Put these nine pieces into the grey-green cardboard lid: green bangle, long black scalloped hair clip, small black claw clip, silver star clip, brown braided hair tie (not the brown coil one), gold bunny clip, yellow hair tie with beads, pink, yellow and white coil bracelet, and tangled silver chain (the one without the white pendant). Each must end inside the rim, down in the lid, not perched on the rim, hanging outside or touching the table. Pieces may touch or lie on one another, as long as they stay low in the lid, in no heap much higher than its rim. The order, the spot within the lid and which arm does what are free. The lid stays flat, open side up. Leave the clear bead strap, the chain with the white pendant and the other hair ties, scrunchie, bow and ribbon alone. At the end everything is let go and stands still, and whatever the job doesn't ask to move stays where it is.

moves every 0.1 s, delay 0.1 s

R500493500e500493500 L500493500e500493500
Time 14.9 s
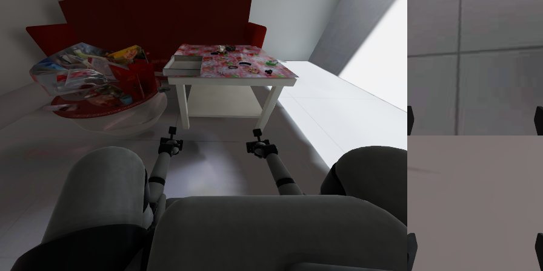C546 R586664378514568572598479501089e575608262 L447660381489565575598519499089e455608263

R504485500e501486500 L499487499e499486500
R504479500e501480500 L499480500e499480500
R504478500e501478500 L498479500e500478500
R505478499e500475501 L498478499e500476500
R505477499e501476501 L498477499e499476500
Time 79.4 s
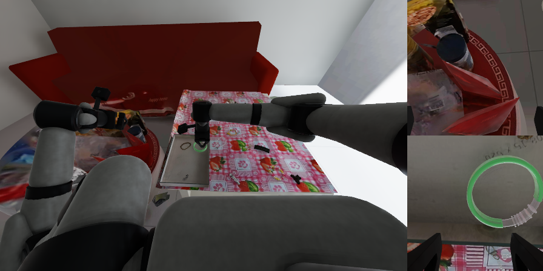C546 R501619354499600501501499600052e567547310 L404585359489565575598519498089e421587254

R582502505499512499500
R579504503499511500500
R578503505500511500500e546486474
R578504504500511499500e541486472
R578503505500510499500
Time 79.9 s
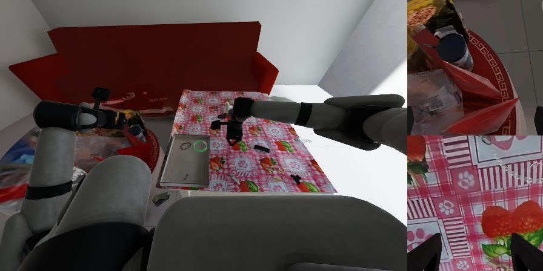C546 R539620356500600498520502598052e592543300 L404585359489565575598519498089e421587254

R575504506501510500500
R573511502500510500500
R563514500499509500500
R554514501499508499500
R538510502500505500500
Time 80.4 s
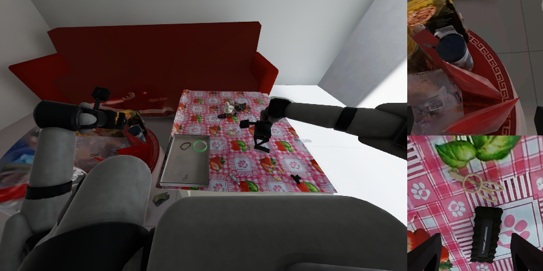C546 R573624358500600499534501594052e605541289 L404585359489565575598519498089e421587254

R527507501501503500500
R515503501
R509501500
R503499501
R501499502
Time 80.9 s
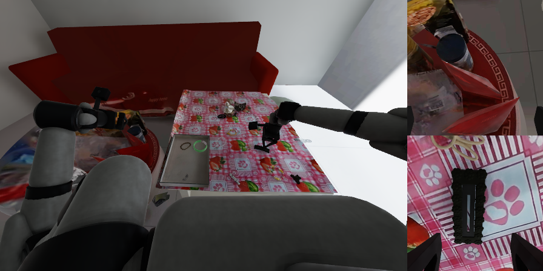C546 R582627359500600499538501593052e608541286 L404585359489565575598519498089e421587254

R501499502
R501499501
R500498502
R500499502
R500498502
R501498501
R500498501
R500499501
R500499502
R500498502
R500498502
R501498501
R501498501
R500498501
R500498502
R500499502
R500498501
R501498501
R500498502
R500498502
R500498502
R500498501
R500498501
R500500501
R499500500500501501500
R498505499
R497510497500502500500
R497518495
R496522496
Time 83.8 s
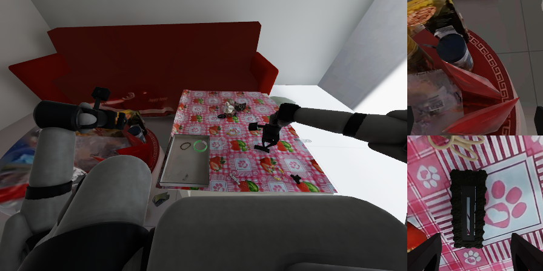C546 R582630358500600500539500592052e608543286 L404585359489565575598519498089e421587254

R497521497499502501500
R499516499
R499508501
R499504501
R499501502501499500494
